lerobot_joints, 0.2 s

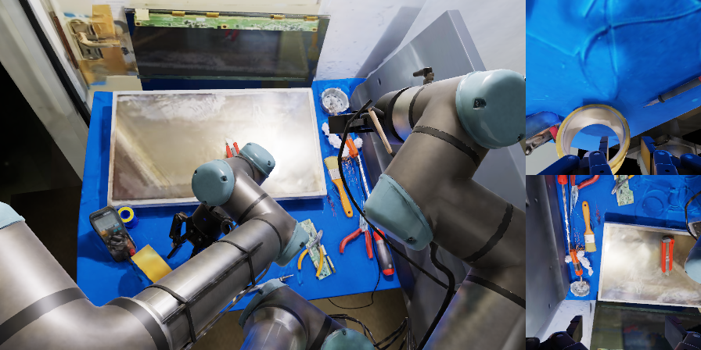R joints 44 -126 111 -96 -69 -42, 382 -284 412, 49 2 -87, -1 100 1, 87. L joints 35 -76 115 -81 -90 -180, 266 66 76, -43 61 -67, -82 -58 0, 38. Camera 77 6 975, 37 -17 -91, -19 -98 10
{"right_j1.pos": 44.5, "right_j2.pos": -125.7, "right_j3.pos": 110.6, "right_j4.pos": -95.9, "right_j5.pos": -69.1, "right_j6.pos": -41.9, "right_grip.pos": 100, "left_j1.pos": 34.5, "left_j2.pos": -75.9, "left_j3.pos": 114.7, "left_j4.pos": -80.9, "left_j5.pos": -90.5, "left_j6.pos": -180.2, "left_grip.pos": 43}

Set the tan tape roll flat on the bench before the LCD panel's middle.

{"right_j1.pos": 44.5, "right_j2.pos": -125.7, "right_j3.pos": 110.6, "right_j4.pos": -95.9, "right_j5.pos": -69.1, "right_j6.pos": -41.9, "right_grip.pos": 100, "left_j1.pos": 34.0, "left_j2.pos": -76.4, "left_j3.pos": 118.9, "left_j4.pos": -84.6, "left_j5.pos": -90.5, "left_j6.pos": -180.2, "left_grip.pos": 44}
